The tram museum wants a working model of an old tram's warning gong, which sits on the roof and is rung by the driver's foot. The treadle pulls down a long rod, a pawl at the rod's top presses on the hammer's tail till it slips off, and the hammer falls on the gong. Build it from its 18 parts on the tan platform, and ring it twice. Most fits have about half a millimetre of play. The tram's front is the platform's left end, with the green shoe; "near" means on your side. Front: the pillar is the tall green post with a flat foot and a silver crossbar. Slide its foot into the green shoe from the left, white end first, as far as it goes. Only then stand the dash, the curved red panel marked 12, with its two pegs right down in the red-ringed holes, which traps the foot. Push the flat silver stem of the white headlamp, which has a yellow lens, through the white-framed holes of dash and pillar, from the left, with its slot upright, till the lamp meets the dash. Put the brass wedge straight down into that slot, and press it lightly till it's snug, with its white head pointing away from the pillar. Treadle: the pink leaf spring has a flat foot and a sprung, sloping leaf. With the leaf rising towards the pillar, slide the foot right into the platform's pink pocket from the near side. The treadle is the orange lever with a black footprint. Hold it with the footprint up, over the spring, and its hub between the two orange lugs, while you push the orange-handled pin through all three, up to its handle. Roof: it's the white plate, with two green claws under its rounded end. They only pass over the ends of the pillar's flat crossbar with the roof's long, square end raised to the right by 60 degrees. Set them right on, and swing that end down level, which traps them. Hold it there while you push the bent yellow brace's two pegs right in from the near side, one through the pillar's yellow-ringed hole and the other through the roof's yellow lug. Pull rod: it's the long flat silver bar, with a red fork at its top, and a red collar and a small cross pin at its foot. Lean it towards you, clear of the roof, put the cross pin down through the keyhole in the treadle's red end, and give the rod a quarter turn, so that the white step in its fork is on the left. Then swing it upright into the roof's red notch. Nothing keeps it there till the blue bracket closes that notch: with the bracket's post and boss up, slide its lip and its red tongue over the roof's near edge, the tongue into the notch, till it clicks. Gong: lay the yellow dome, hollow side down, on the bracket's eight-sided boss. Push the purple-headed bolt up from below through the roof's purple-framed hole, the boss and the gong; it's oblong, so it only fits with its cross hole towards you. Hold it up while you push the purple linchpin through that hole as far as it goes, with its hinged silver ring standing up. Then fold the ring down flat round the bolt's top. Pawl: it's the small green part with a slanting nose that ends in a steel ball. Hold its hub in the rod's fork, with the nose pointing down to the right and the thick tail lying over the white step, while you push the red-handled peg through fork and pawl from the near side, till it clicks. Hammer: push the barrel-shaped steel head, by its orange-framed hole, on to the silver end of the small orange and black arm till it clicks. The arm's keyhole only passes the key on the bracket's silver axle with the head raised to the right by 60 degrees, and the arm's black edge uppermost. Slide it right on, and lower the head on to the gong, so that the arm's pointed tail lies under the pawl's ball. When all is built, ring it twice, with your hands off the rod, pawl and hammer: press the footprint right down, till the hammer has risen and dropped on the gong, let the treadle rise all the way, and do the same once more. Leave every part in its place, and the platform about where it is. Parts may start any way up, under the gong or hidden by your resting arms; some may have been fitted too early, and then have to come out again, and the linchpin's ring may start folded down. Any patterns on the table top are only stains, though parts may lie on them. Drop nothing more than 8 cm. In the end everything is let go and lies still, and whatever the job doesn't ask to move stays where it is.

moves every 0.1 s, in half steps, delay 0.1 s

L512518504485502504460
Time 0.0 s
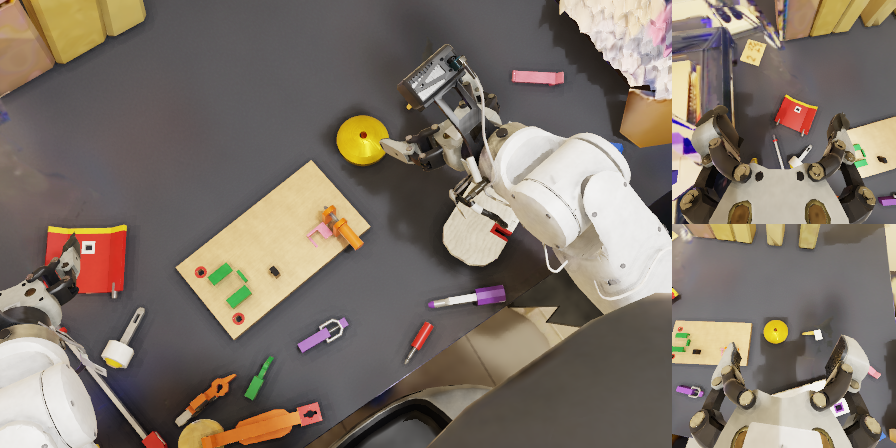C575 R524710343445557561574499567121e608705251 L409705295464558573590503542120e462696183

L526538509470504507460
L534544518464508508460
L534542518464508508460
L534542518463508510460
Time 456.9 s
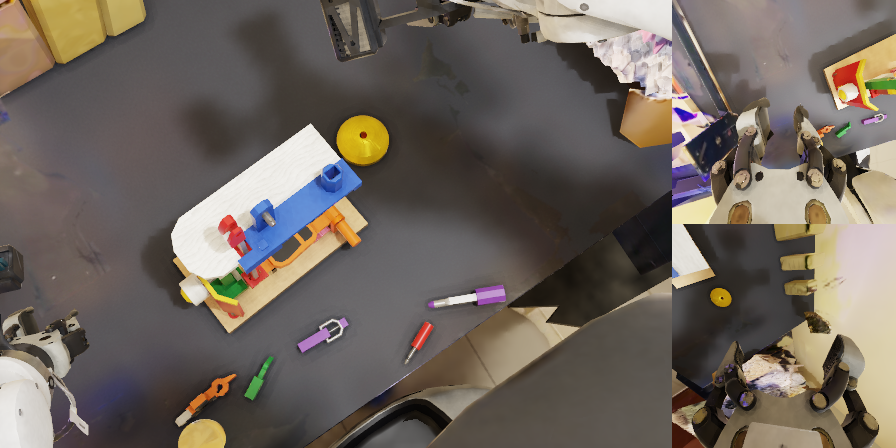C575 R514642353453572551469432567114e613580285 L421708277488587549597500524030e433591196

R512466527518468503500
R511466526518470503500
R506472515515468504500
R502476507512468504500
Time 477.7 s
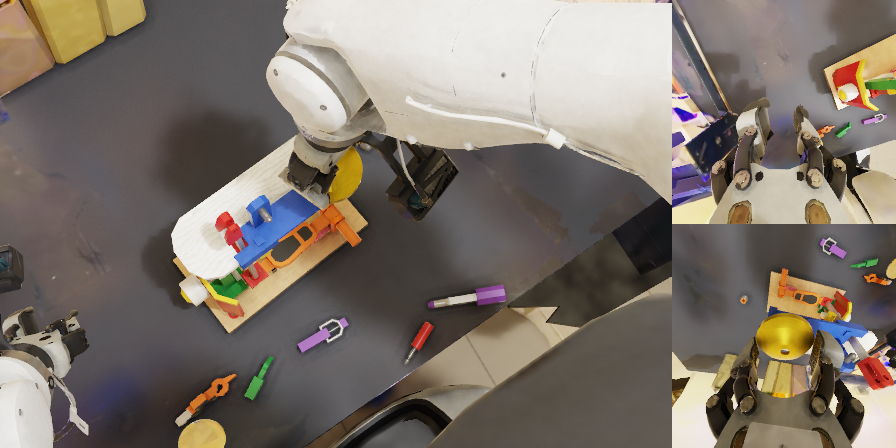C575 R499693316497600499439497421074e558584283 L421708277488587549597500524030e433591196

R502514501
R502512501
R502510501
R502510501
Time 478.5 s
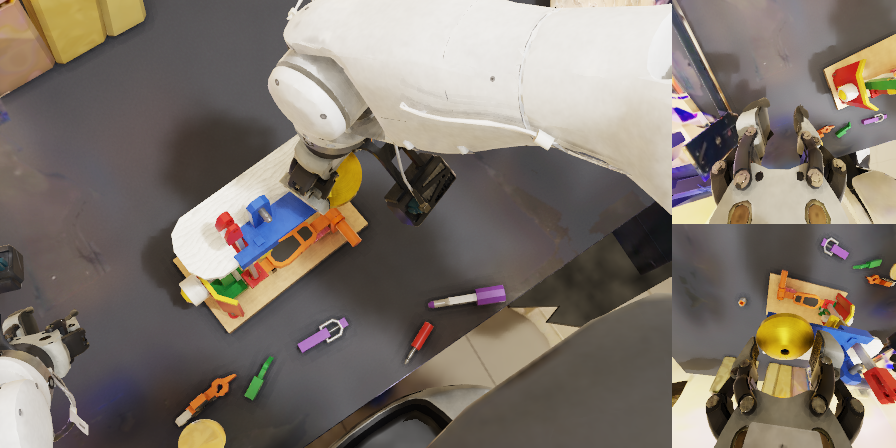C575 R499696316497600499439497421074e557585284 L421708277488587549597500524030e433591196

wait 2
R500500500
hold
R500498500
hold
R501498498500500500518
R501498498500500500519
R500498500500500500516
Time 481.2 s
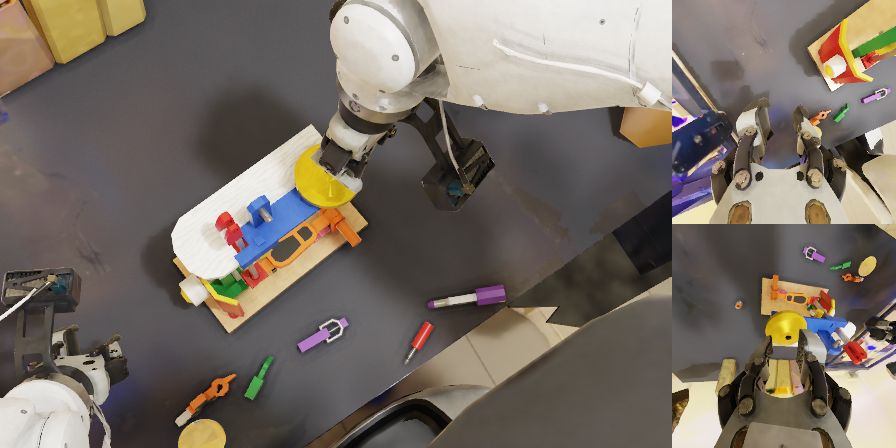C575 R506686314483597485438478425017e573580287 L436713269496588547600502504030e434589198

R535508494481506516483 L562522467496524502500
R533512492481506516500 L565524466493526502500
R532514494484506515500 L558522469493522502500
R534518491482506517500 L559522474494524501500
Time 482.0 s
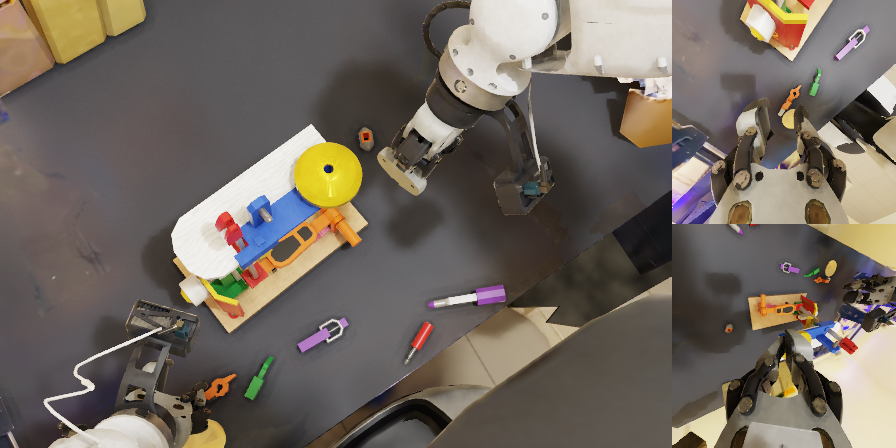C575 R518691311459584464443446438000e595587298 L458721260508591540595505470030e439590208

R551548488473510522500 L570530497492536501500
R551552488473510522500 L564530501492534504500
R550554487472508521500 L558530509492534504500
R549560492472510521500 L558530513493536502500
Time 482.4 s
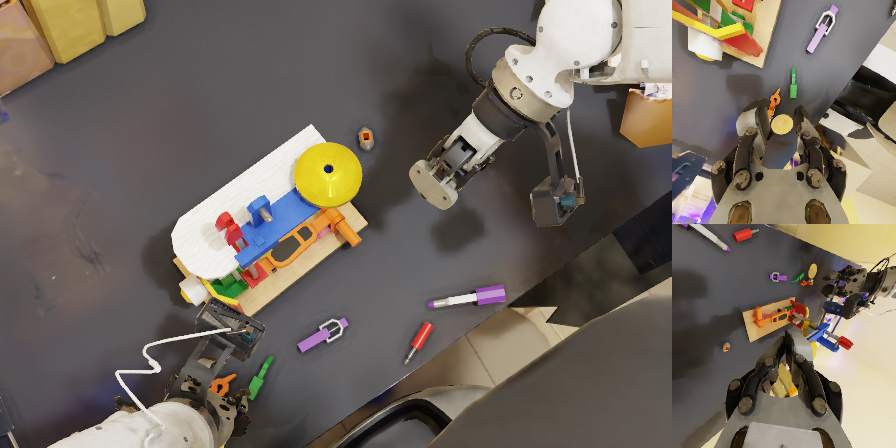C575 R527700308444567452451426453000e605597304 L472727260515594532585504447031e444593217

R531540496483506512500 L533518512496522502500
R532542494484506511500 L530518517496520502500
R533546492481506518500 L535524524493528502500
R534544491482506511500 L530518520496522502500
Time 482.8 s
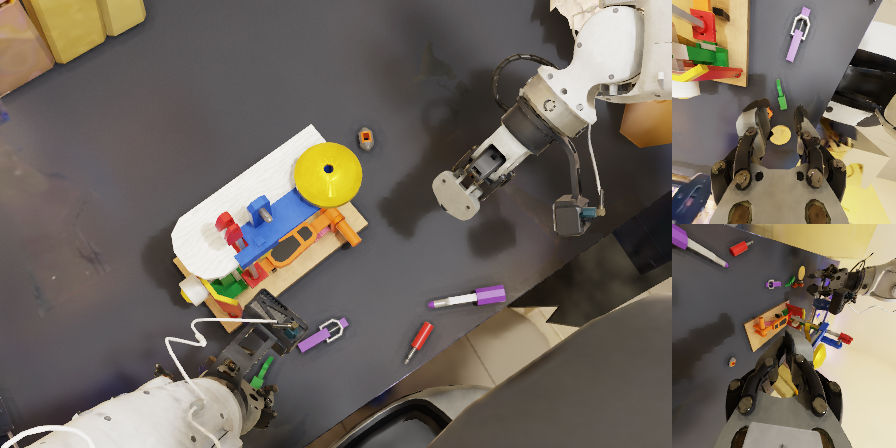C575 R534708307434553447460415466000e611608308 L479731263519595525573503432031e449596225

R516522495493502502500e528536503 L525516524497518500500
Re524518498 L526518525496522502500
L527518528496522502500
L515512516499512502500
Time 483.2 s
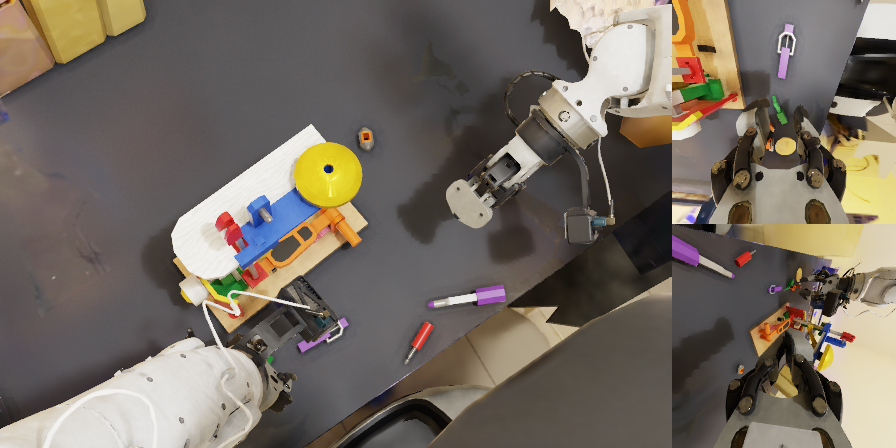C575 R536710306433550446461413469000e616615309 L484734267521596519563502422031e453600231

L511510516499510502500
L513510512497512500500
Re514510498 L514508515499512502500
Re515512496 L512508511499508502500
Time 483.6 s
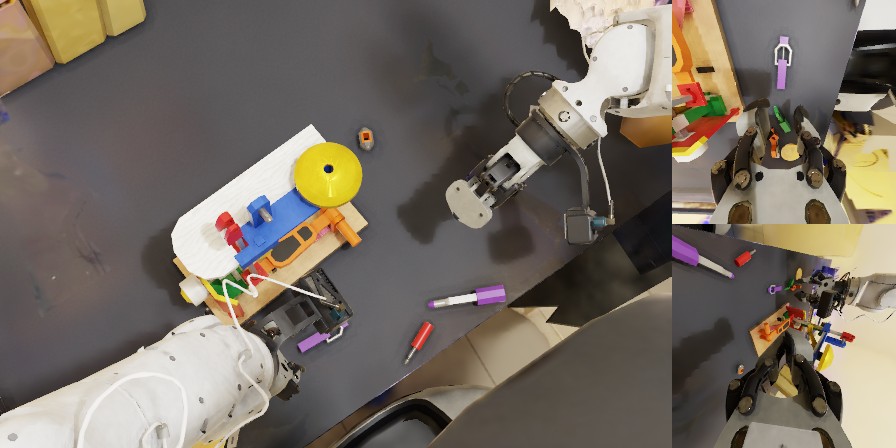C575 R536711306433551446460414468000e616615309 L486736270522596517557501418031e456602234

L512506511499508502500
L510506510497508500500
L510506510497508500500
L508506509500508500500
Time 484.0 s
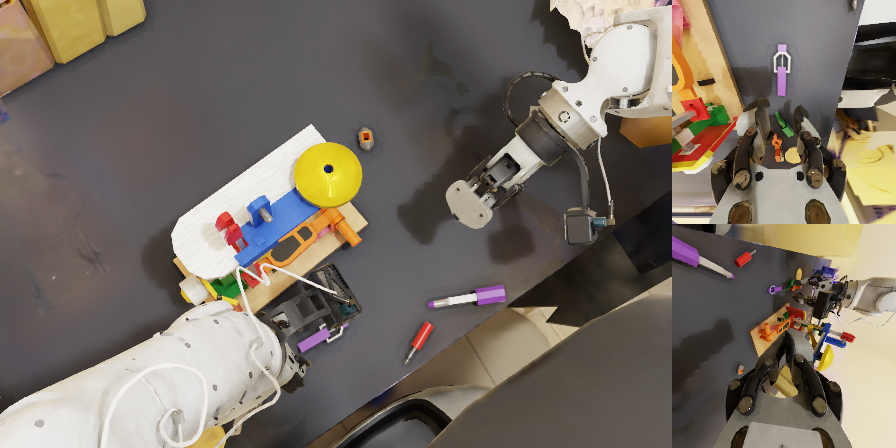C575 R536711306433550446461414469000e617616309 L488737272522597514553500415031e458603235

L506504505
L503502502
hold
hold
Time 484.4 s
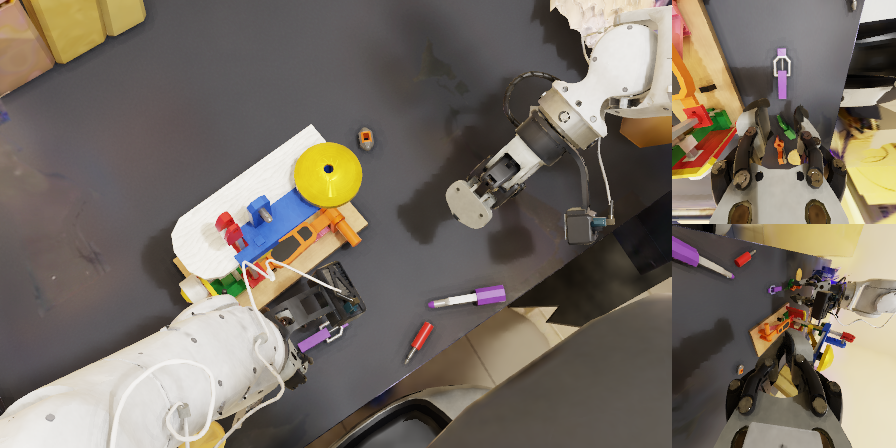C575 R536711306433550446461414469000e618616309 L489738272522597514551501414031e458604236

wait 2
L503506502500500500495
L503512502500500500495
L504514501
L502510501
L502510501
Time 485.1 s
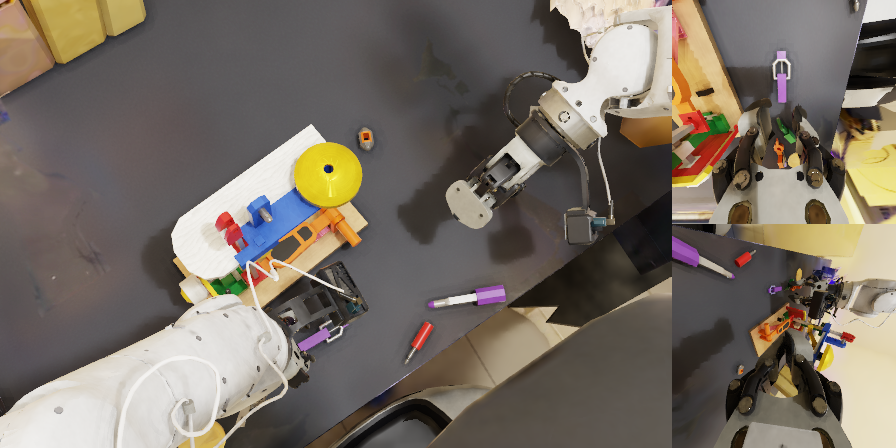C575 R536711306433550446461414469000e618617309 L489740273522597514551500414026e459606237

L500512503
L502514501
L502516501
L502516501
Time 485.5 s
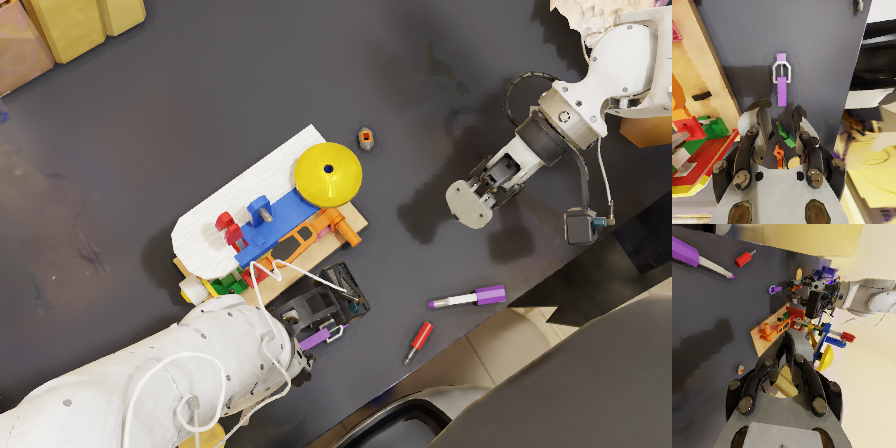C575 R536711306433550446461414469000e618617309 L490742273522596514551500414026e459608238

L500516503497500500500
L499510502
L499510502
L500512500
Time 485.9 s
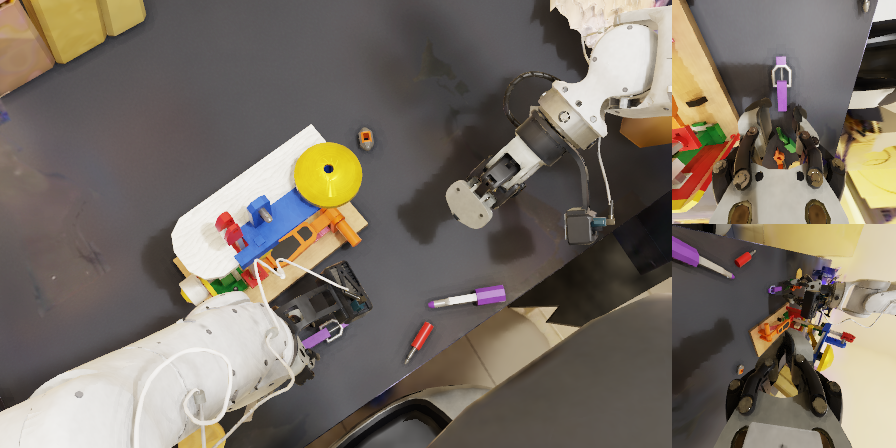C575 R536711306433550446461414469000e618617309 L491745274523597513550500414026e460611239

L500516500
L498510499
L498510499
L499514502e490516500
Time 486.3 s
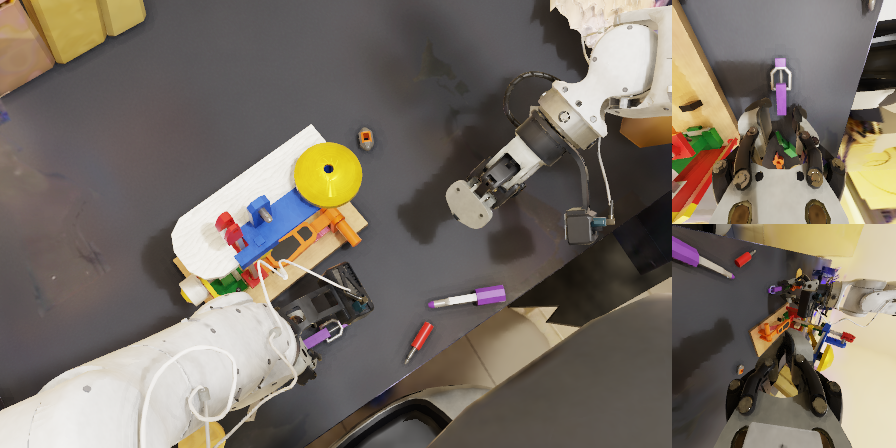C575 R536711306433550446461414469000e618617309 L491747274523597513550499414026e460613240

L502516501e490520500
L502508501
hold
hold
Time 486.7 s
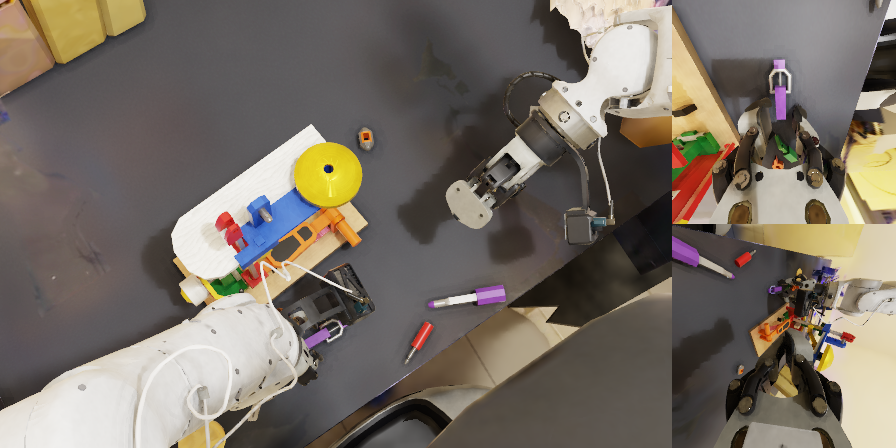C575 R536711306433550446461414469000e618617309 L492749274522597512550499414026e459615240

hold
L499500502500500500474
L499500502500500500474
L500500500500500500485
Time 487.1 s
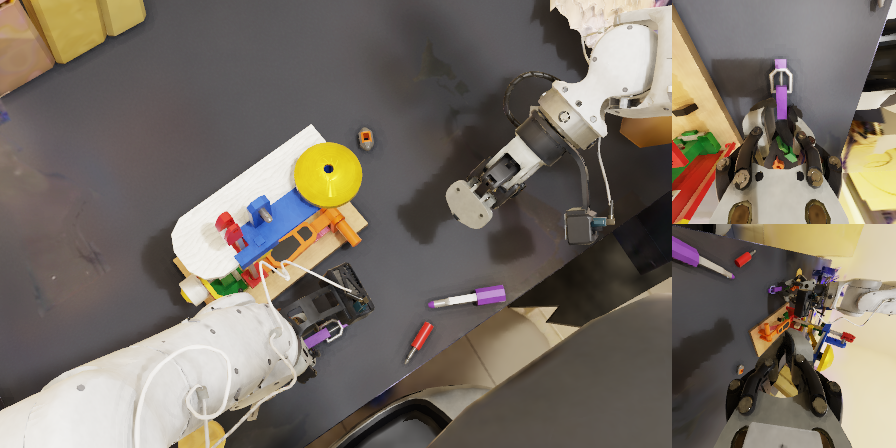C575 R536711306433550446461414469000e618617309 L491749274522597512550499414012e459615240

L500500500500500500489
L500500500500500500489
L500500500500500500489
L500478500
L500456500
L499442502
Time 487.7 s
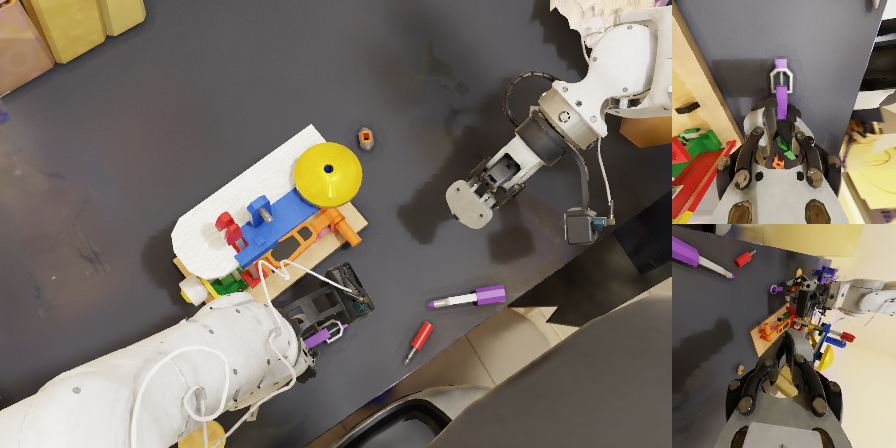C575 R536711306433550446461414469000e618617309 L491745274522597512550499414012e458612239

L499442502
L500464503
L502486501
hold
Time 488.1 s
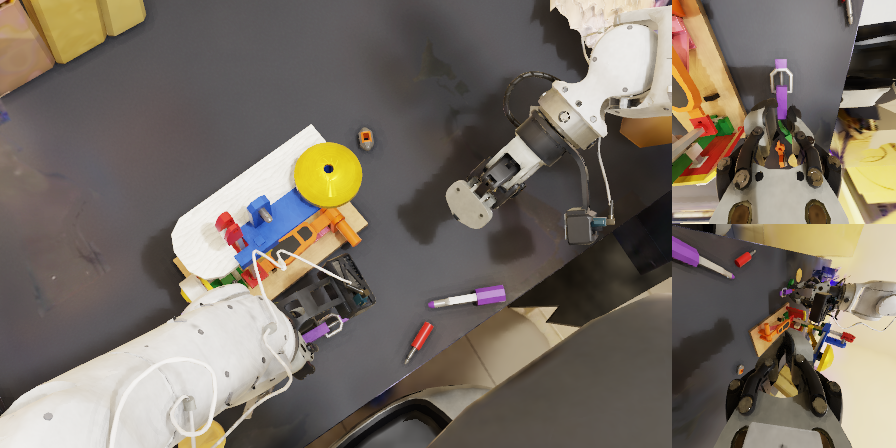C575 R536711306433550446461414469000e617617309 L491738274522597513550500414012e458605236

hold
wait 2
R479516484 L508490503506496492490
R460530467 L517482508512492484490
R459532462 L518482506512490484490
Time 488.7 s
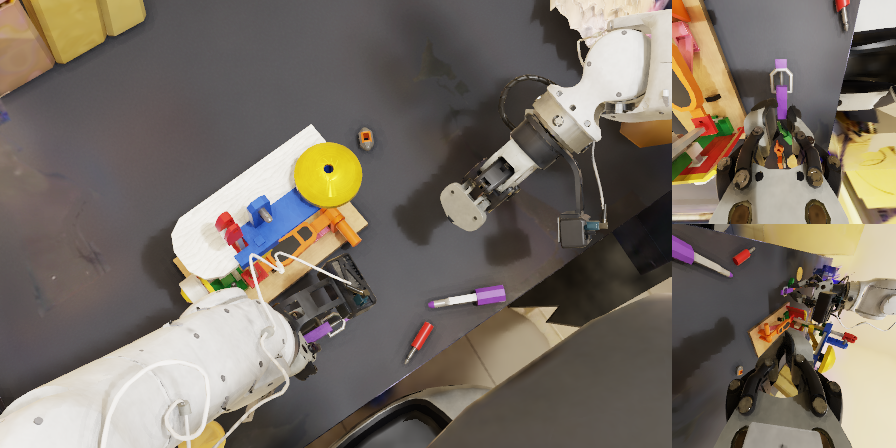C575 R532713304432550446461414468000e615618310 L493736275527595517553500415012e456605235

R459532462 L519482504512490484490
R457534460 L521480506513492482490
R460532460 L519482504510494483490
R478520476 L513492500506496489490
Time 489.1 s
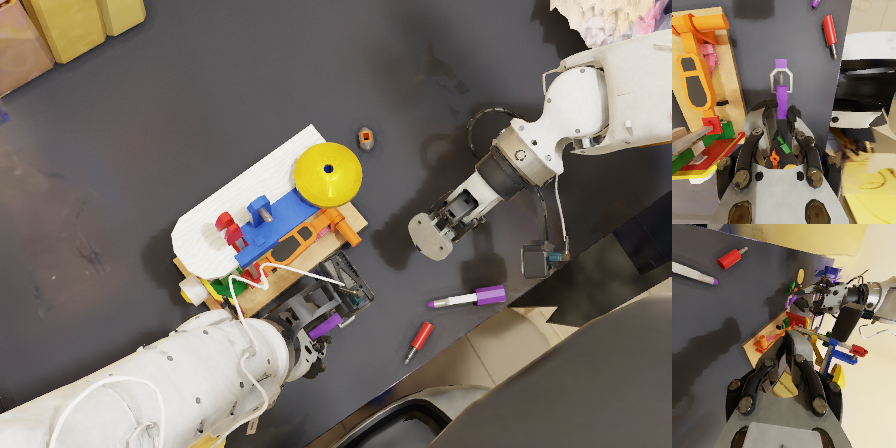C575 R523720297432550446461414469000e608621313 L497732277537589527558501419012e451605232

R482516481 L510494500506496492490
R479516484 L512492501506496492490
R479516482 L510492500504496491490
R484514485 L509494502503498492490
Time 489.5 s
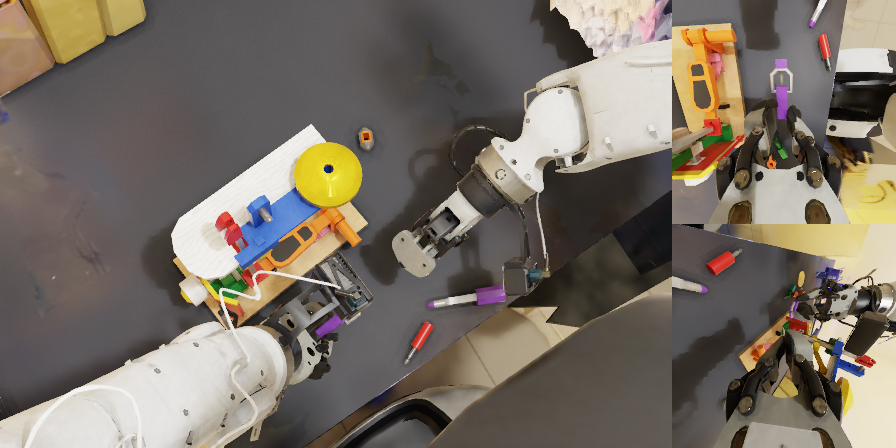C575 R519723293433550446461413469000e603623315 L499730277541586532561501421012e448605230

R487510488 L507496500504498495490
R489508492 L507496500504498495490
R489508492 L506496499504498495490
R489508492 L504496501
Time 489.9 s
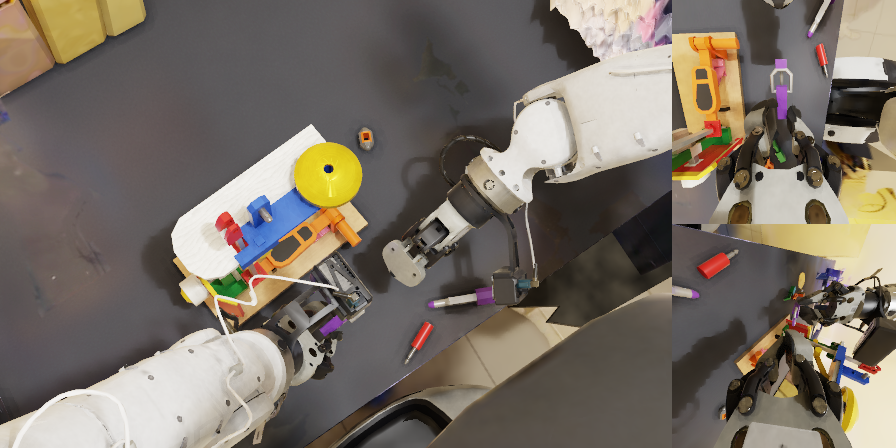C575 R517724291433550446461413469000e601624315 L499729278542584535562501422012e447606229

R490508493 L506496499502498497490
R492506494 L506496499
R497504498
hold
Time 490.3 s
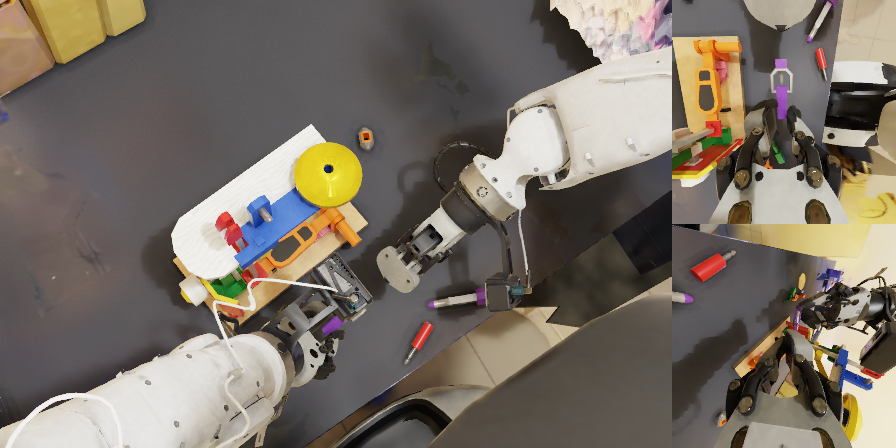C575 R516725290433550446461413469000e599625316 L500729277543583536563501422012e446606229

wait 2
R494504498
R492508494
R490508493
R490508493500502500500
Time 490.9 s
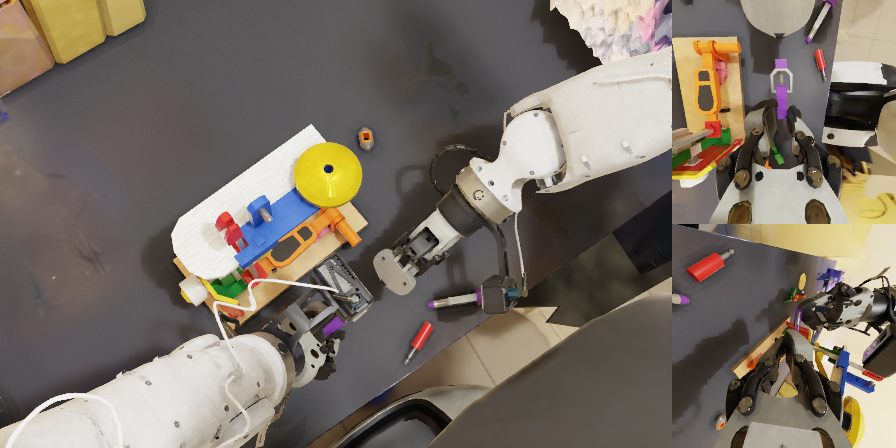C575 R515727289433550446461414469000e598626316 L500729277543582536563501422012e446606229

R494506495
R496506492
R493506492
R490506490
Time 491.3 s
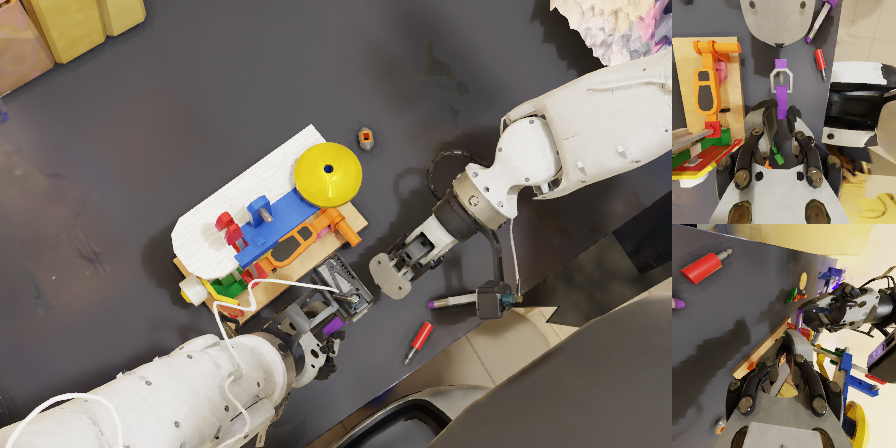C575 R513728288432550446461413469000e596627316 L500729277543582536563501422012e446606229

R490506493
R490504493
R490502493
R490500493
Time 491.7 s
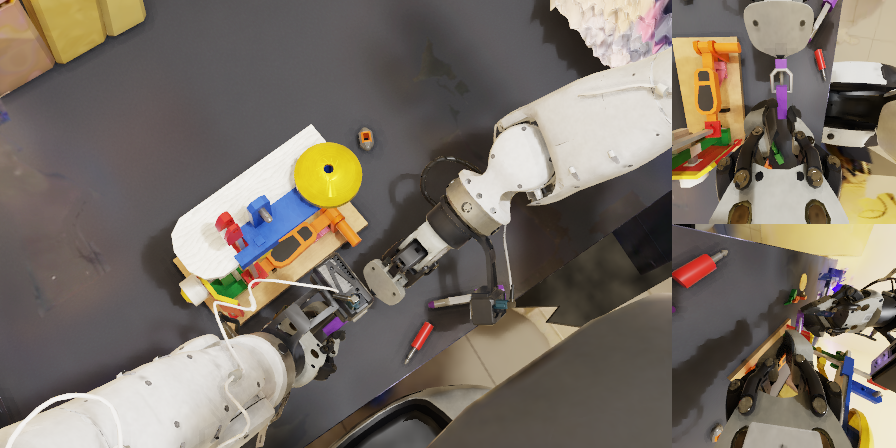C575 R511729287432550446460414469000e595628316 L500729277543582536563501422012e446606229

R495494494
R496488495
R497486498
R496486499
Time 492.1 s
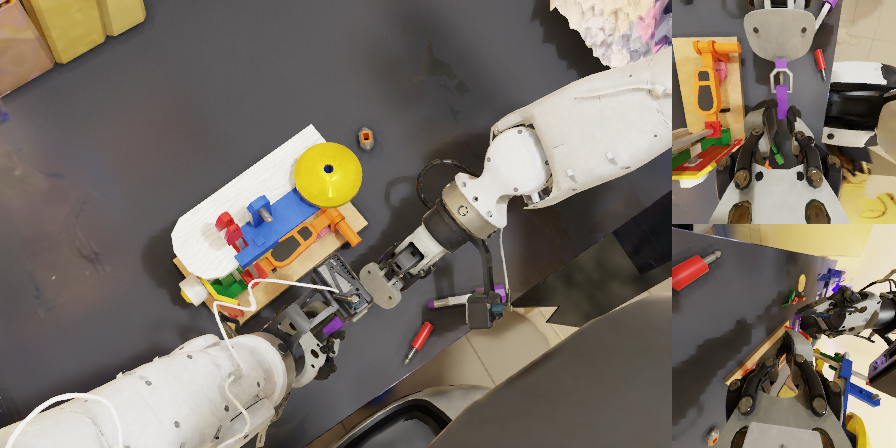C575 R510727285432550446461414469000e594627316 L500729277543582536563501422012e446606229

R496486499
R497488498
R495488496
R494486495
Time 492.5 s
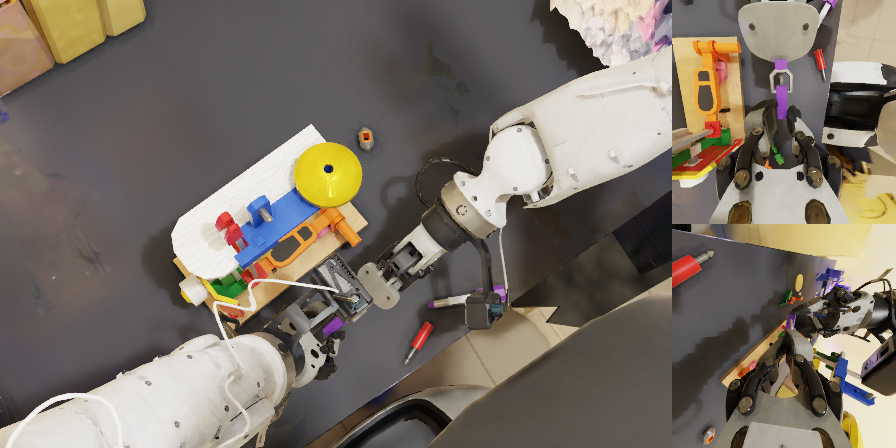C575 R510725285432550446460414469000e595626316 L500729277543582536563501422012e446606229

R492486497
R491488496
R489490494
R490490493
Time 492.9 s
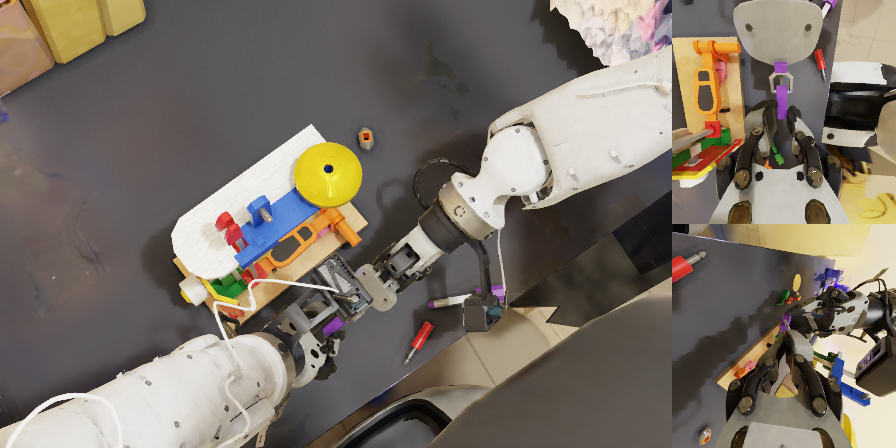C575 R508723284432550446460414469000e595624316 L500729277543582536563501422012e446606229

R490490493
R489490492
R488492493
R489494492
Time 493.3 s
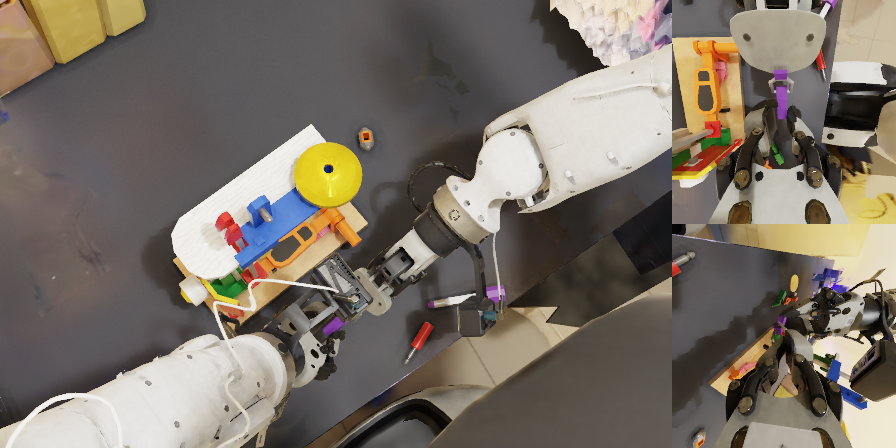C575 R507722282432550446460414469000e594624316 L500729277543582536563501422012e446606229

R489494492
R489496492
R489496492
R490498490
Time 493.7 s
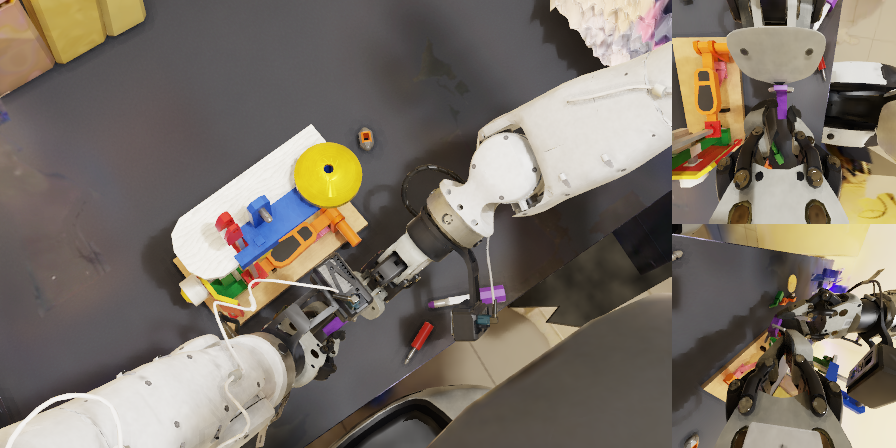C575 R505722281432550447460414469000e593623316 L500729277543582536563501422012e446606229

R490500490
R495500494
hold
hold
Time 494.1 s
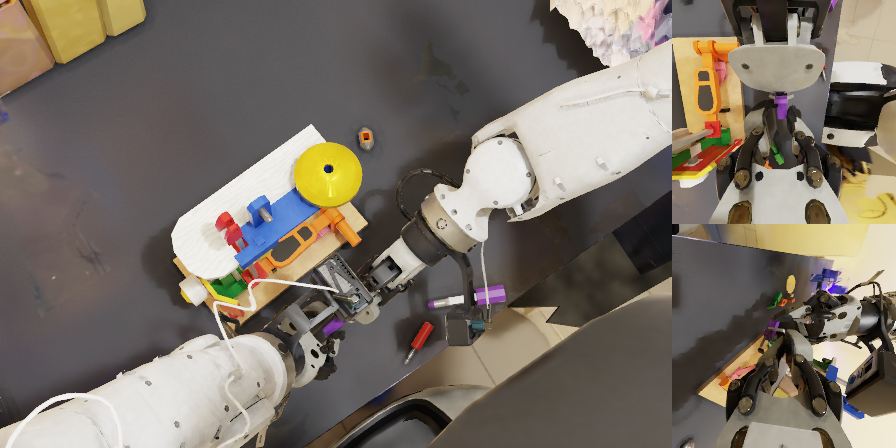C575 R503722280432550446461414469000e592623316 L500729277543582536563501422012e446606229

hold
R518486513
R536472529
R544464541
R544462541
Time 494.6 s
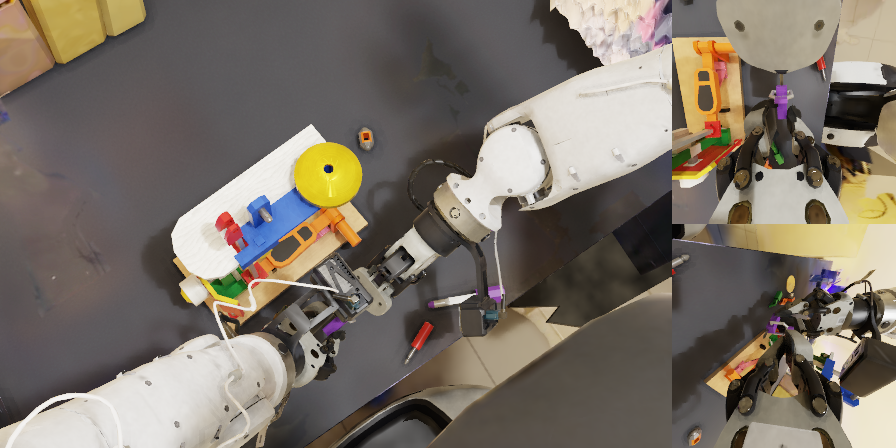C575 R509717284433550446460414469000e597621315 L500729277543582536563501422012e446606229

R526476525
R509490512
R502498501
hold
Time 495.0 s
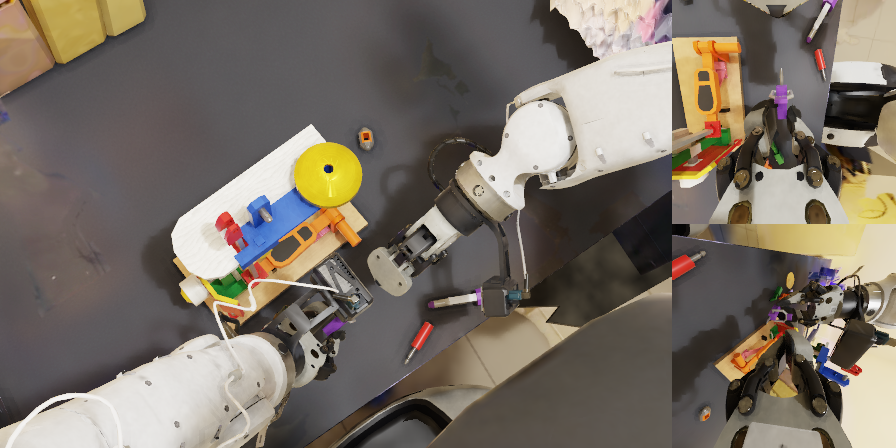C575 R513715287432550446460414469000e602618314 L500729277543582536563501422012e446605228

hold
R504502501500512493540 L478486486497486500490
R509504502498522486540 L456472472493474502490
R508500499497520488532 L454474471495476504490
R507500500497520488512 L454474471496476505490
R509502502496524485500 L448470466494472505490
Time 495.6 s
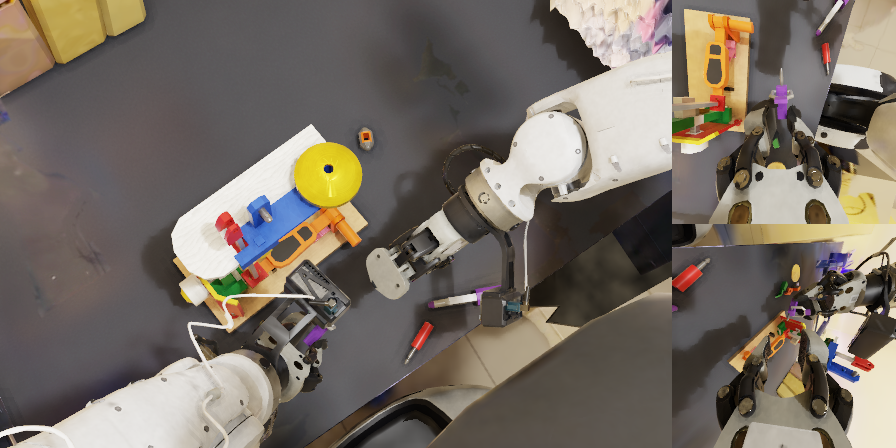C575 R514716288430556456448418477041e606615312 L492724272535584540576500435012e442600221

R508500499498520489500 L456474472494478505490
R508500499498520489500 L450478477495476504490
R509502502496524485500 L438480476495472504490
R507500500497518488500 L444484481496476505490
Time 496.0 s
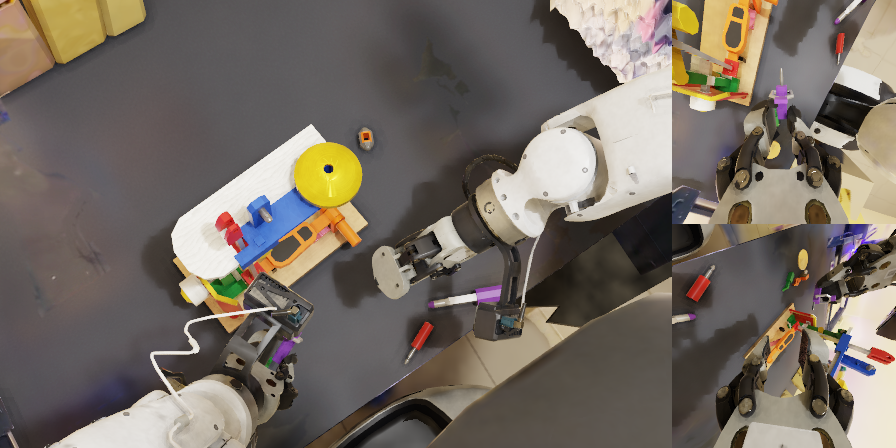C575 R516717288430563467437423489041e608613311 L482719267525587542587499450012e439595213

R507500500497516490500 L442492491498478503490
R509502502498520489500 L431500496498476503490
R508502499497520488500 L420502500498474503490
R504498498498512493500 L449500502499484502490
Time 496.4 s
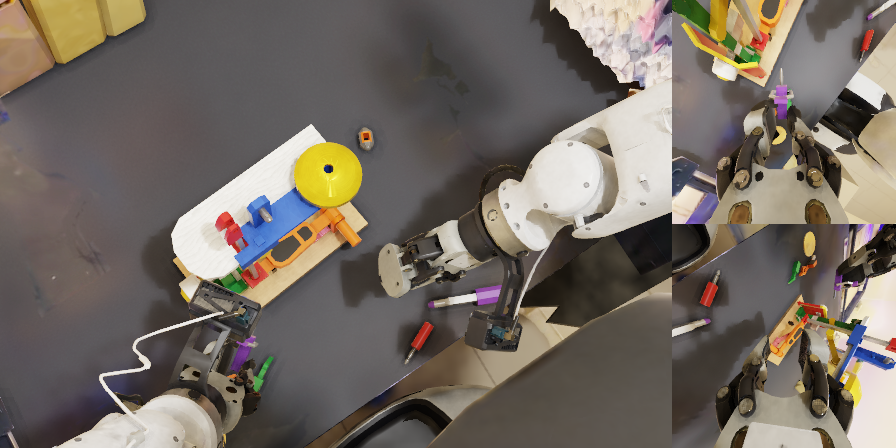C575 R518717288431568475430429499041e610611310 L469718266517588544594500465012e436593207

R506500499499512492500 L450496507499484502490
R509504502498518489500 L436492509499478502490
R508502499497520488500 L420490513502472501490
R506500499499512492500 L450494507502482501490
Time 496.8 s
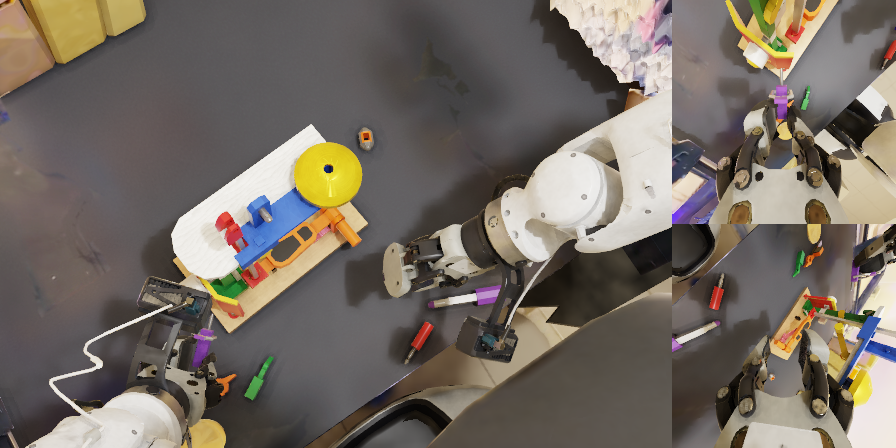C575 R520718289434573482425435509041e611609309 L458717268510588546598500479012e434592202

R506500499500512493500 L450490510502484501490
R509504502498518489500 L438486513502478501490
R510502497497518488500 L424482518502474501490
R504500498498510493500 L452488511500484500490
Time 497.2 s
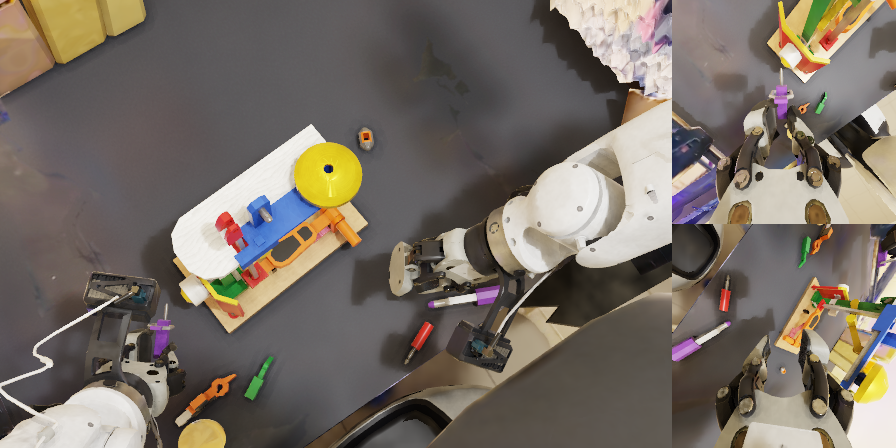C575 R521719289438578488422440518041e611609309 L447714270503588548600500493012e433592199

R506500499498512493500 L450486513502484501490
R510504503498518489500 L438486513502478501490
R510504500498518489500 L422482517502474501490
R507502498499510492500 L450488510502482501490
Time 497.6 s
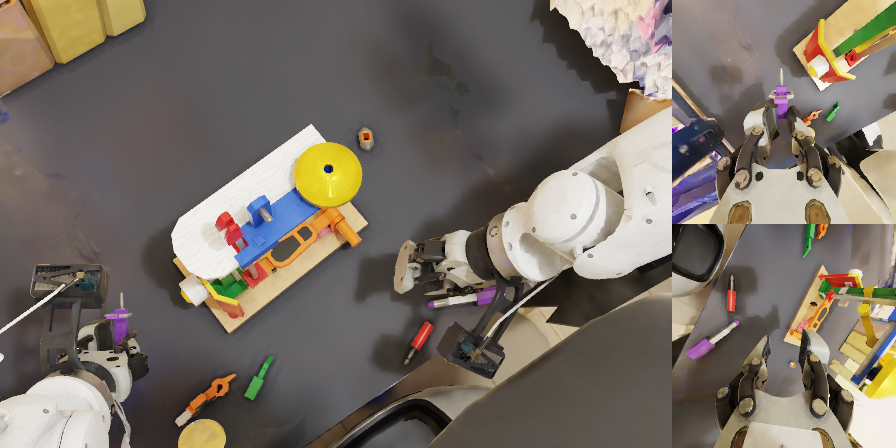C575 R523719290442581494421446528041e611608309 L435712273496587548600500507012e432592196

R507504498499512492500 L450486513502482501490e491506486
R512506501498518489500 L439484515503478500490
R514506498497520488500 L426480519503474500490
R508504496498510493500 L453490510500484500490
